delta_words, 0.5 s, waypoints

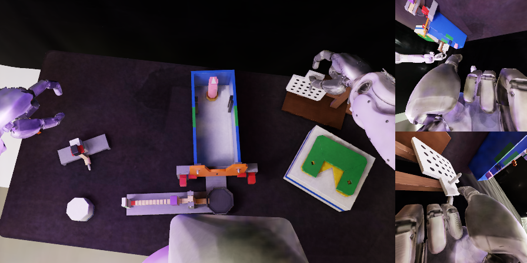R 314 867 427, -45 86 23, -40 3 -92, 23, tips -54 -79 195, -49 -107 195, -28 -77 100, -9 -79 93, 10 -87 83. L -323 760 293, 54 79 29, -14 -26 96, 42, tips -53 71 198, -51 121 198, -23 75 103, -3 77 97, 16 85 87. Camera 1045, 0 96 29, 100 0 0

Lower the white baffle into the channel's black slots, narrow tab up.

R left 5 down 9 away 2 tipaway 0 open 1 L right 0 open 3t500501500i500499500
